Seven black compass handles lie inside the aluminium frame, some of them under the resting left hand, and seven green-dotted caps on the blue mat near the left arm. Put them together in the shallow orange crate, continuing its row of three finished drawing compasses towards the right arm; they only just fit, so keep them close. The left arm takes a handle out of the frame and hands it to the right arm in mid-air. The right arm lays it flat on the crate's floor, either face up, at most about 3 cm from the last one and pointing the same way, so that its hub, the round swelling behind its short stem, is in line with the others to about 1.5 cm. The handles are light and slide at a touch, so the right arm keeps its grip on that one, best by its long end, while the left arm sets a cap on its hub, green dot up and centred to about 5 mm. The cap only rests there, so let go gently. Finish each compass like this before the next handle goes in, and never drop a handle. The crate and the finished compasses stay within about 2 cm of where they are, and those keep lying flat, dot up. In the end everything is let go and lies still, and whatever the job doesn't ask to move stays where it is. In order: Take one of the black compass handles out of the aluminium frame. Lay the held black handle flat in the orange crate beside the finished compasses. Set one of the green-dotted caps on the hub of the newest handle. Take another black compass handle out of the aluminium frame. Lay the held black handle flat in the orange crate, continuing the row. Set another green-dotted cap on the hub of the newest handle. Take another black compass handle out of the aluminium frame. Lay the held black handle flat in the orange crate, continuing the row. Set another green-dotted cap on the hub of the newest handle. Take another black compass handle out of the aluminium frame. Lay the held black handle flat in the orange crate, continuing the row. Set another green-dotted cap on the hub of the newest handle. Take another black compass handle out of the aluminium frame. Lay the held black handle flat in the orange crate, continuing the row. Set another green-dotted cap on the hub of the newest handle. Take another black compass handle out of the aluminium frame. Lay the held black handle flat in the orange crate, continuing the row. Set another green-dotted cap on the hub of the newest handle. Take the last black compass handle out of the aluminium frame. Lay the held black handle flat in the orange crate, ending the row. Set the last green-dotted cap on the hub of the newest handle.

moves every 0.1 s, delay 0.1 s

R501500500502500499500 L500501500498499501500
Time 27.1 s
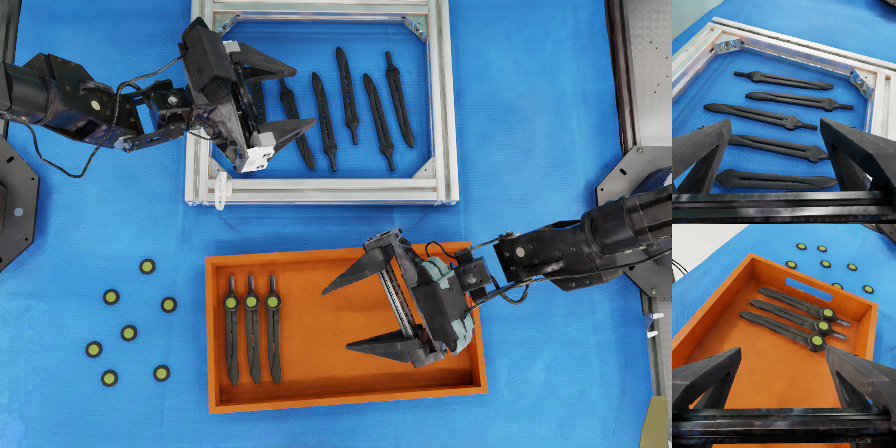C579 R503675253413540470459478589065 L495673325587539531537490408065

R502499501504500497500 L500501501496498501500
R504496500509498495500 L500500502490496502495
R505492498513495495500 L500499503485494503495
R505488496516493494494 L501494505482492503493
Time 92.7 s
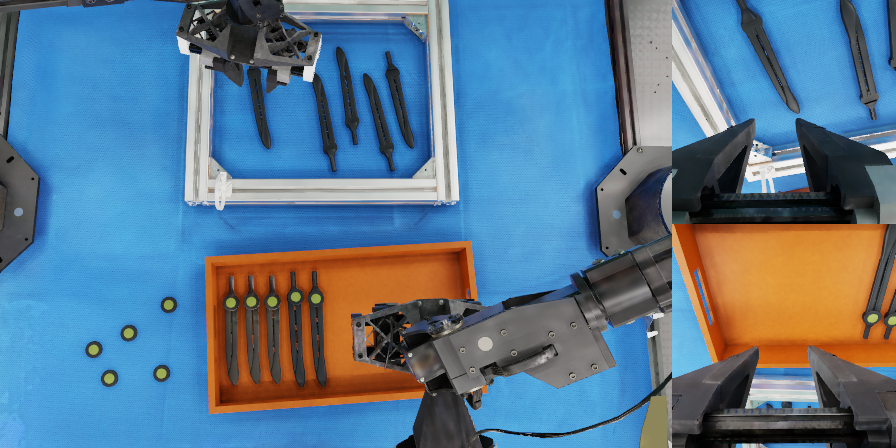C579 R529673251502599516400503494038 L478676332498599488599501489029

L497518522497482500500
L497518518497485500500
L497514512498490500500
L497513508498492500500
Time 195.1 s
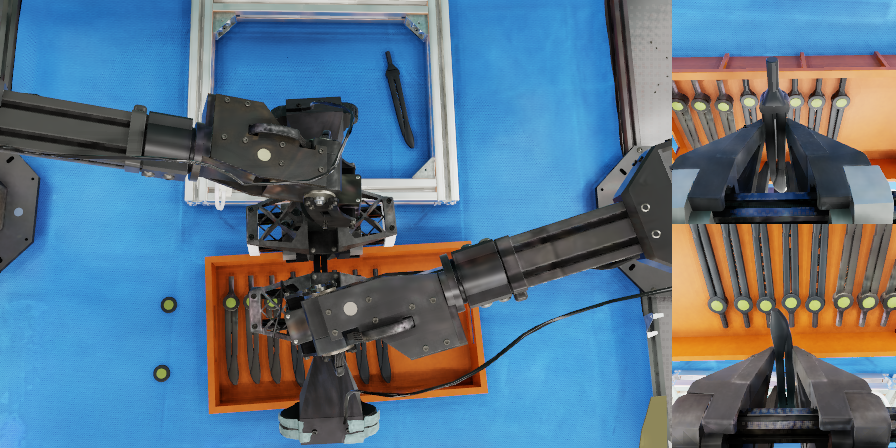C579 R503677258501599516400502495012 L499674276502598481599500511012

R500499500500500500489
R501500499499500500489
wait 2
L500499500500500501520
L499498499500501501520
R501503499 L500495500500500500515
R499507500 L502492499
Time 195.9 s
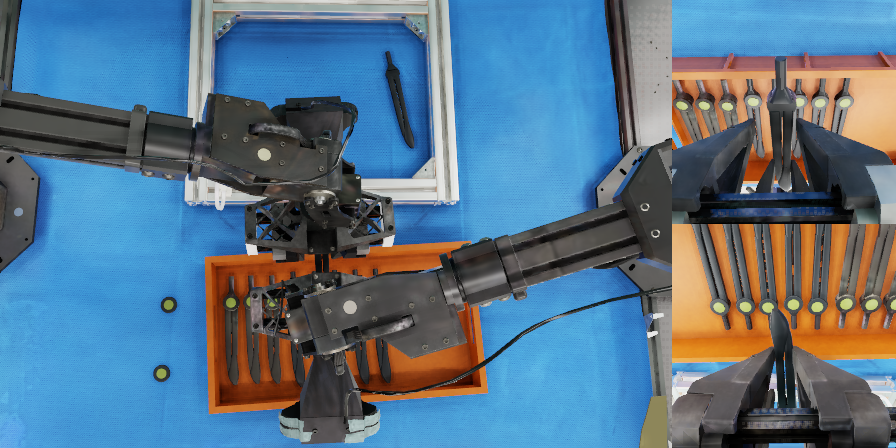C579 R504677258502599515400503495012 L499673276500598481599502510030

R498513501 L501490499
R498518501 L500489500
R499515500 L495493501
R499509500 L490495500
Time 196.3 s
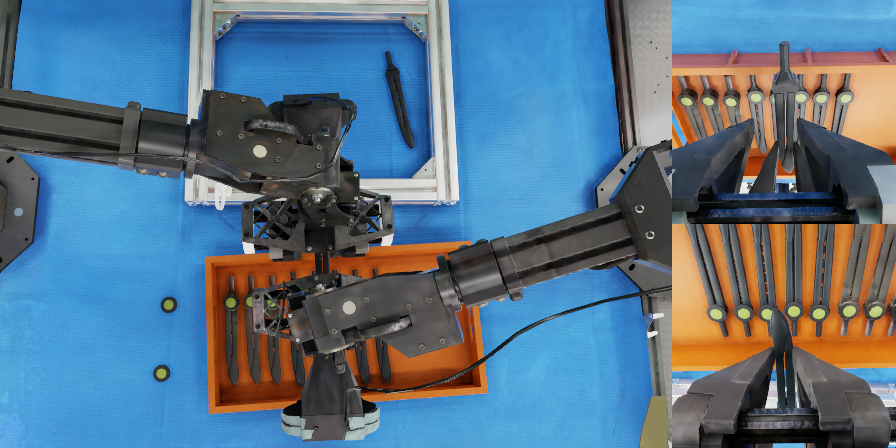C579 R504681258502599515400502495012 L498671276500598481599502510030

R503504498 L485499499501502500500
R507503496 L483501498502505500500
R517502489 L483502497503512500500
R524497481500498501490 L483502498505517499500
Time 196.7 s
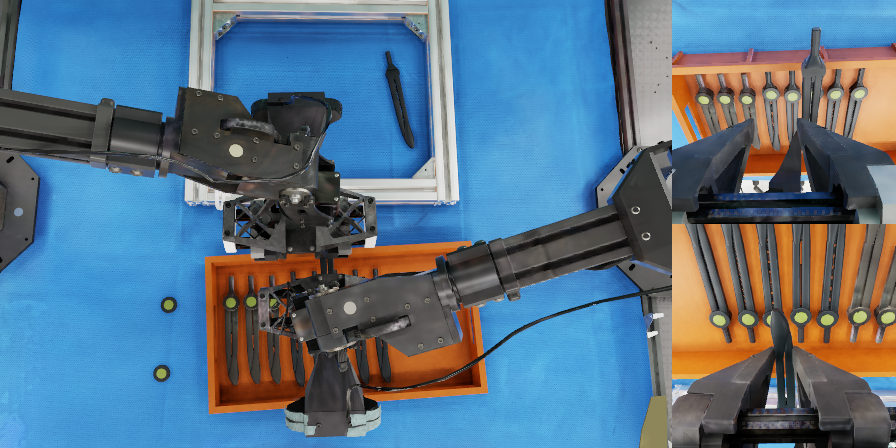C579 R506684258504599515400504496012 L493670276500598482600501506030

R530493474500497502490 L483502497506520499500
R532492472499497502490 L483502496507521499500
R533494474499497502490 L483502495507521499500
R533496475499497502490 L482503496506522498500
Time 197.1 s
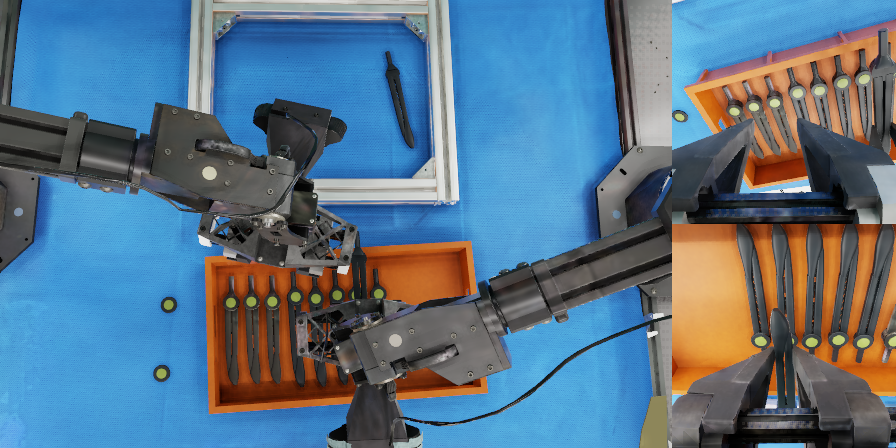C579 R518684250504599515400505495012 L487669274497599490597501477030

R531502477499498502490 L483503497506522498500
R529507478499498502490 L483503497506521497500
R520512483499498502490 L483503496506522497500
R513515488 L484503496506522496500
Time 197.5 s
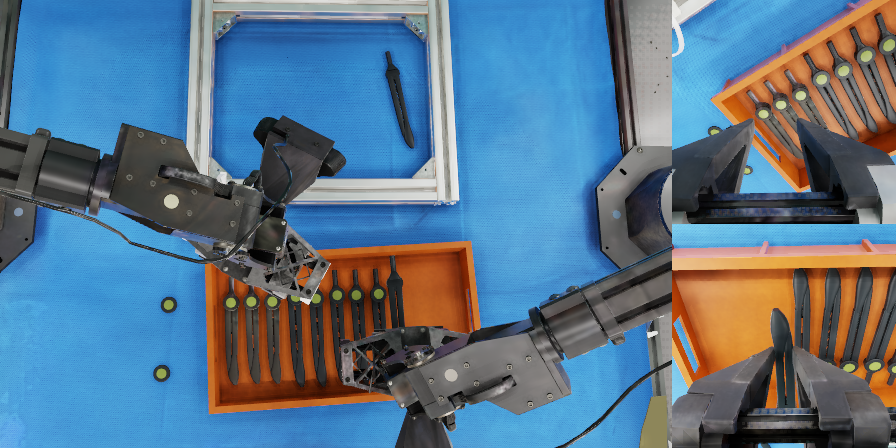C579 R528686244503599515400504493012 L482669273498600496589500454030

R505516493 L484504496506522496500
R501516495 L484504496506522496500
R501513497 L483504496505522496500
R501511498 L483504496505522496500
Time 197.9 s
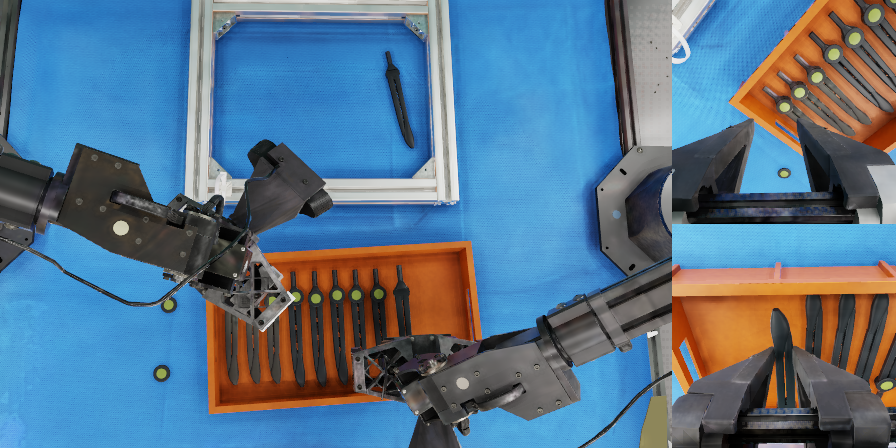C579 R530691242501599514400502493012 L477669271503600503573500432030

R501507498 L484504496504521495500
R500505498 L484504495504522495500
R501504498 L485505496504522495500
R501504498 L485505496504522494500
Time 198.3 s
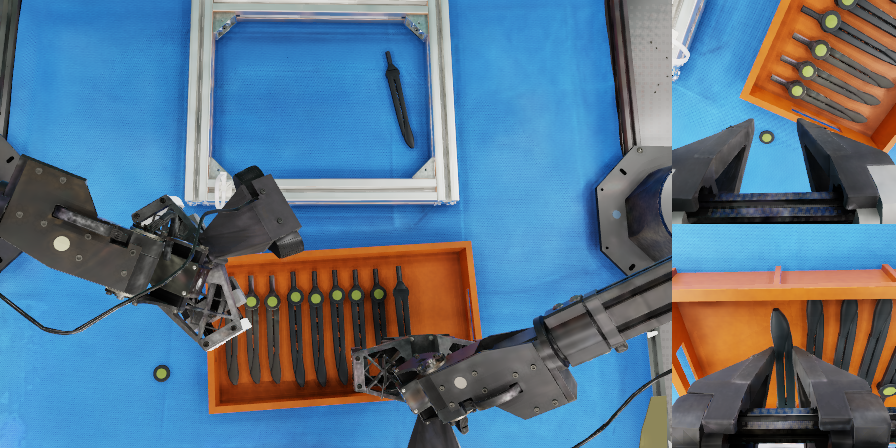C579 R530692242501599514400502493012 L472668269510599505551499414030

R501503498 L484506496503522494500
R501503498 L484506496503522494500
R500501498 L484506495502522495500
L484506494502522495500
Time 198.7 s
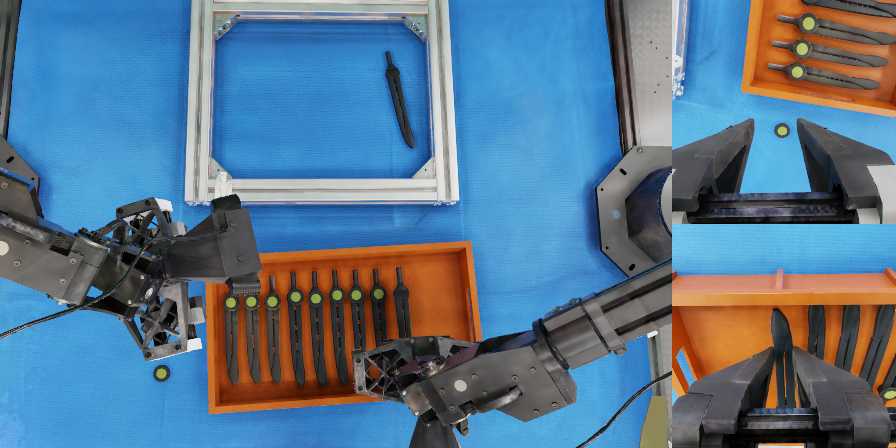C579 R530693242501599514400502492012 L466668267519598504526499403030

L484513495501522495500
L484519494501522494500
L484528494500521495500
L483534494500521495500
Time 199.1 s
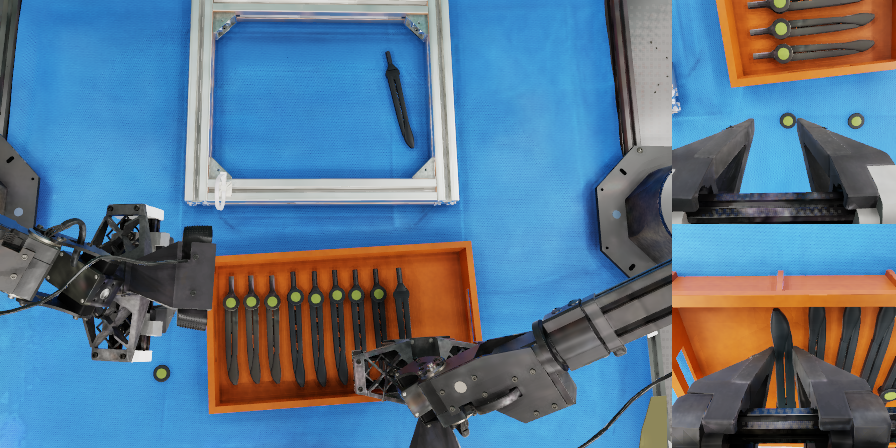C579 R530693242501599514400503492012 L461670265527596499497499400030

L485537494499520495500
L486535495499517496500
L490527497499512498500
L493525498500506500500
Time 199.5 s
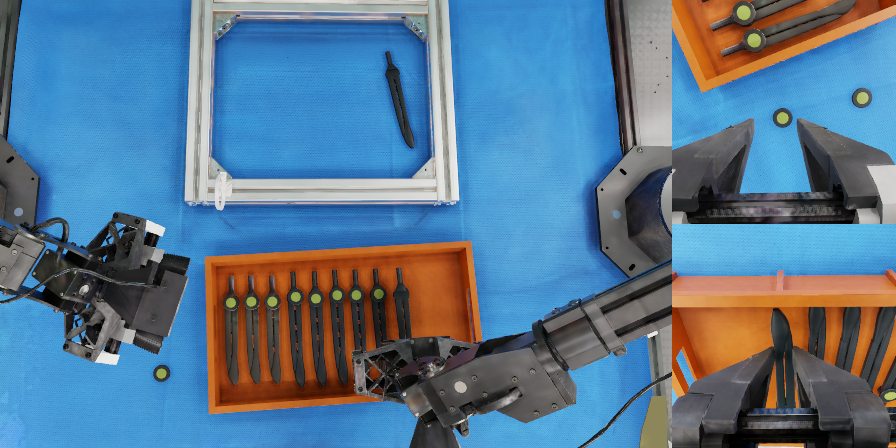C579 R530693242501599514400503492012 L457680262533594490472499404030

L495525499500503501500
L496525500
L496523501
L496519501
